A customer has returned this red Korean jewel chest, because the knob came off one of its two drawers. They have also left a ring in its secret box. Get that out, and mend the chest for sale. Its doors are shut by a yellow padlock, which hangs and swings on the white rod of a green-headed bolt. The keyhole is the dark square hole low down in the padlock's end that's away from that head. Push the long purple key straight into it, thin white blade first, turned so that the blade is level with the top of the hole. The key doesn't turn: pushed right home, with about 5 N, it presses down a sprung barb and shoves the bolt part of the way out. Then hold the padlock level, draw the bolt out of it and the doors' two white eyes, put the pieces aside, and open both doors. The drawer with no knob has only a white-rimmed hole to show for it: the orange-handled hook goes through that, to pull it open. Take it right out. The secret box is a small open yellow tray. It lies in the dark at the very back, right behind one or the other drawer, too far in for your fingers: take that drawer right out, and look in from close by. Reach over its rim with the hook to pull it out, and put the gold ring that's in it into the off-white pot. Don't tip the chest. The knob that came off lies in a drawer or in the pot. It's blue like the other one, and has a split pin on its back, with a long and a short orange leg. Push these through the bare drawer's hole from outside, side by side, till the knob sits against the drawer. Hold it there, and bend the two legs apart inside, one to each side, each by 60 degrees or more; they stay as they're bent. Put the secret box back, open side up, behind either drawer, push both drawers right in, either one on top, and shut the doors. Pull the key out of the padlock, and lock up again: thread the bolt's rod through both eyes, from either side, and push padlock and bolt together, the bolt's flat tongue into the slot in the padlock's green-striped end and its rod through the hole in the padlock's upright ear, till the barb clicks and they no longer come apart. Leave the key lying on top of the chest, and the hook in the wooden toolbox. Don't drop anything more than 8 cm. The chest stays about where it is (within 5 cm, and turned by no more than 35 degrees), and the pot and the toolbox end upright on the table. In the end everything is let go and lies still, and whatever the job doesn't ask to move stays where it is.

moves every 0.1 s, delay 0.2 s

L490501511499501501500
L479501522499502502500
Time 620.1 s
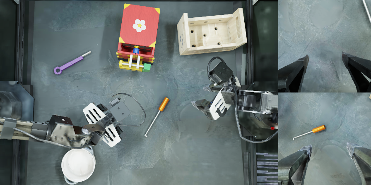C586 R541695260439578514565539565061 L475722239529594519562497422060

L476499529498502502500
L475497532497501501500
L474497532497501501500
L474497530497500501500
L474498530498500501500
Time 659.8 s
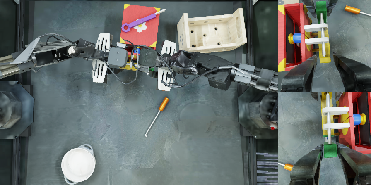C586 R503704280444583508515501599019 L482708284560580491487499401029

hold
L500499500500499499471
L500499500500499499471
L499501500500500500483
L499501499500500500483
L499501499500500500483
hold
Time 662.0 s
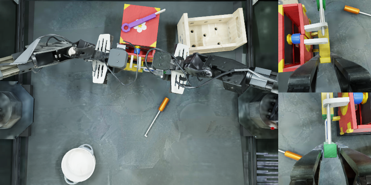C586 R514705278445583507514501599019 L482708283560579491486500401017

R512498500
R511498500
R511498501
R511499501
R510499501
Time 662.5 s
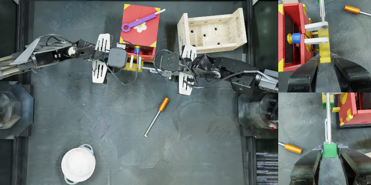C586 R519705277445583507514501599019 L482708283560579491486500401017

R507499501
R504500502
R503499502
R503500502
R502499502
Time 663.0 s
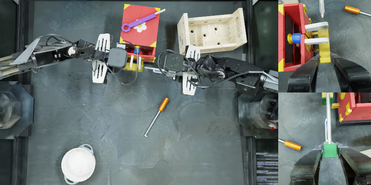C586 R521704277444583507514501599019 L482708283560579491487500401017

R502500501
hold
hold
hold
hold
hold
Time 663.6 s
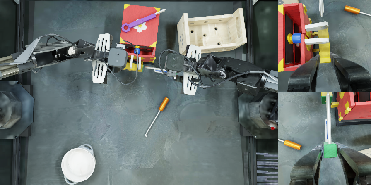C586 R521704277444583507515501599019 L482708283560579491487500401017

hold
R515503500 L489498499
R530506500500500499490 L478498497
R532506500 L476497497
R534511501499500497490 L474494496
R535515502499499496490 L472490494
R537518503498500495490 L471488494
R536520504498500495490 L469485496
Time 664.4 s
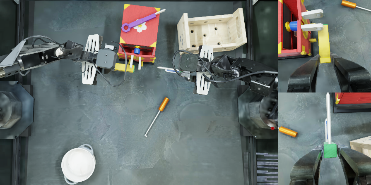C586 R533707278446584508513500599019 L473706282561579492487500401017

R536522503498500495490 L467480498
R534522503498500495490 L466481499499500502490
R528522502498500495490 L465483504
R524523501498500496490 L464486508499500503490
R519523500497500497490 L466489510
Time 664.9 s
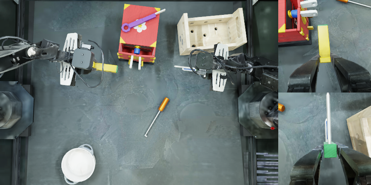C586 R548715280451587507512499599019 L459697281561579492486500401017

R513522500497501497490 L471498519
R508520499497501498490 L475507526
R505517497 L481511525
R503511497 L491518526498499502490
R502507497 L500524527
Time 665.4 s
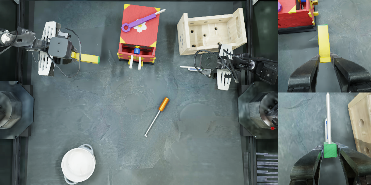C586 R554723282454588506511499599019 L446694289559580493487501401017

R502505497 L505527531
R502505497 L509527533
R502504497 L512529532498499499490
R502504497 L515531531
R502503497 L516532530
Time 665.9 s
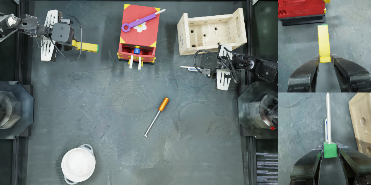C586 R554724282454588506512499599019 L445704300558581492487500401017

R501502498 L518532528
R501502498 L517529525
L512520517
L510518513
L509518511
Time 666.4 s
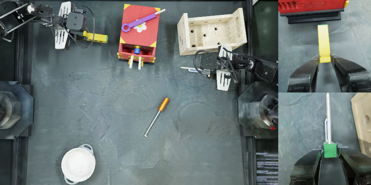C586 R554725281455589505512500599019 L451716311558581492487499401017

L509518510
L508516509
L507513507
L506511505
L505510503
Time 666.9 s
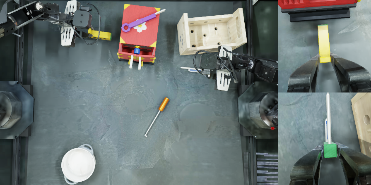C586 R554725281455589505512500599019 L453723315558581492488499401017

L504510502
L504510502
L504509501
L504508501
L504505501
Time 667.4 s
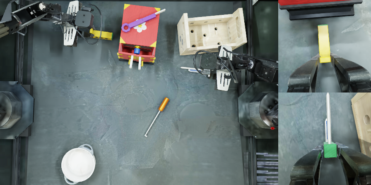C586 R554725281455589505512501599019 L454727316559581492488499401017

L503504500
L503503500
L503503500
L503502499
L502502500
L501503499
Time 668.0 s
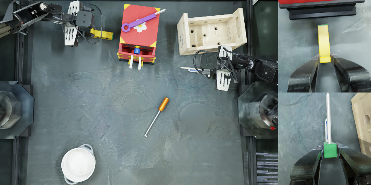C586 R554725281455589505512501599019 L455728317559580492488499401017

hold
L500502499
R500500500500500500517 L500501499500499500519
R500500501501500500517 L499501498500499500519
R500500500500500500515 L500500498500500500516
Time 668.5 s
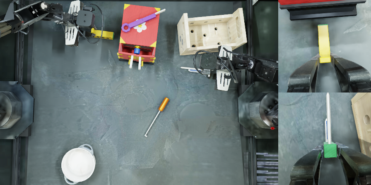C586 R554725281455589505512501599020 L455728317559580492488499401018

L500500497
L500500497
hold
hold
hold
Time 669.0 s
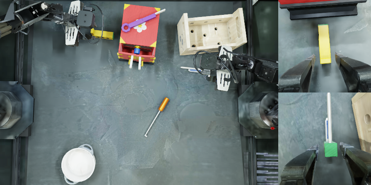C586 R555725281455589505512501599035 L455728317559580492488499401035

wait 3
R502486501
R504472500
R494460505
R483456509
R466456512
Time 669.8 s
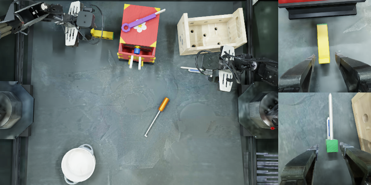C586 R555720280455589504512502599035 L455728316559580492488499401035

R453458512502499501500
R451465511502498502500
R456472510502498502500
R459475511
R471482508
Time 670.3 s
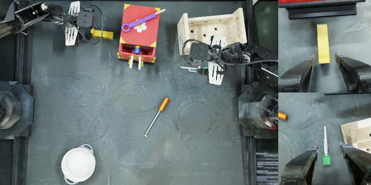C586 R541704284455589504513502599035 L455728316559580492488499401035

R470484508501500502471
R465482509501500502471
R459480509501500502483
R470484506
R469486507502499502496
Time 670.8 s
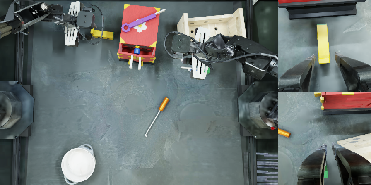C586 R527698288454589504513502599006 L455728316559580492488499401035

R464486509
R457484509501500503500
R468486506501500503500
R468489506501500503500
R465491508501500503500
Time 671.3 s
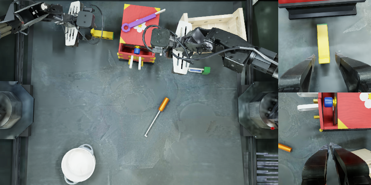C586 R514695291454589504513502599000 L455728316559580492488499401035

R463492508501500503500
R473491505501500503500
R478495504
R480497504501500503500
R481499503502500503500
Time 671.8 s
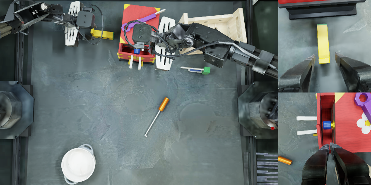C586 R502695293454589504513503599000 L455728316559580492488499401035

R484496502502500503500
R488496502502500503500
R492497501501500503500
R493498501501500503500
R494499500501500503500
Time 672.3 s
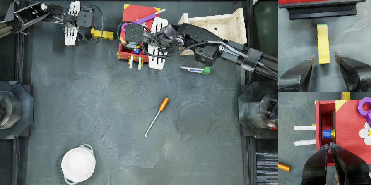C586 R498699294454589504513503599000 L455728316559580492488499401035

R495500500501500503500
R496499499501500503500
R498498499
R498496499
R498495499
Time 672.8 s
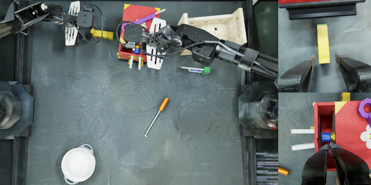C586 R497701295453588504513503599000 L455728316559580492488499401035

R498495499
R498494499
R498494499
R499495500
R499495500
R499495499
R499495499
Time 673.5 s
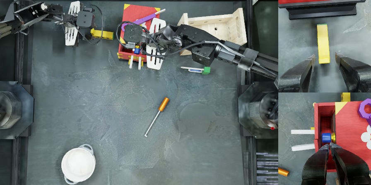C586 R496701295452588504513503599000 L455728316559580492488499401035

R499495499
R500497500
hold
hold
hold
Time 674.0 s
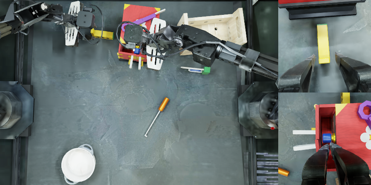C586 R496700294451587504513502599000 L455728316559580492488499401035

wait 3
R498501495
R496500491
R495501487
R495500485
R496501486
R497503483
R498505482 L494487501
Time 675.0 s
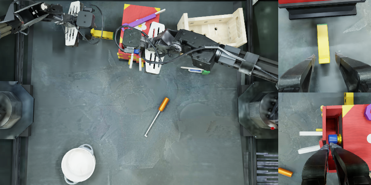C586 R495700291451587505513502599000 L455728316559580492488499401035

R499505481 L489474501
R502505482 L491463501
R505505482 L493460501
R505505485 L497466501
R507505486 L503463502501500501500
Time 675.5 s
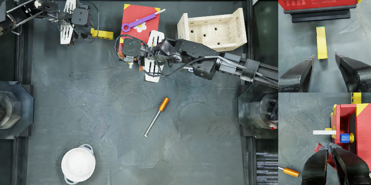C586 R495700285451587505513502599000 L453720315559580491487498401035

R509504487 L506461502
R510504486 L510457501
R512503488 L513456498
R514504489 L514456498502501501500
R514503490 L514457498
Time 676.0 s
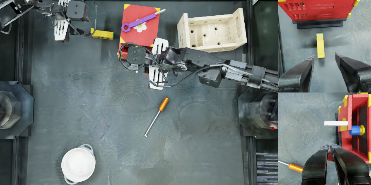C586 R498701279451587505513502599000 L453704314558581491488497401035

R515503493 L516457497502501501500
R516504495 L518457496502500501500
R517504497 L519458496502500501500
R518505500 L521460494502501502500
R518505503 L523460493
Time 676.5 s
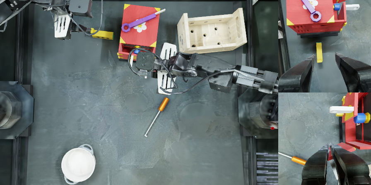C586 R504700276450587505513502599000 L459687311555583491488497401035

R518505506 L524461493502500502500
R519505509 L529469490502500502465
R519505512 L534477488502500503465
R517506512 L532485489501501503478
R511505510 L533500489501500503500
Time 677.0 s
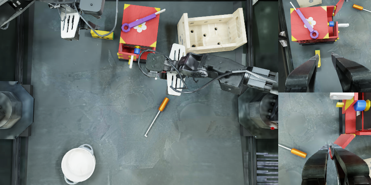C586 R512700276450586504511502599000 L469671305552585492488498401002

R506506506 L533512490501499504500
R504506504 L532516490501500503500
R504495502 L528523491501500502500
R504485501 L524530495501499502500
R504479500 L522535496
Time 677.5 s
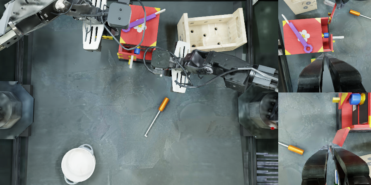C586 R514700277450587504512502599000 L480674299547588492487497401000

R509475501 L519540495501499502500
R515476500 L516542496
R517478500 L513539497500499502500
R512488503 L508527498
R506497503 L506523499
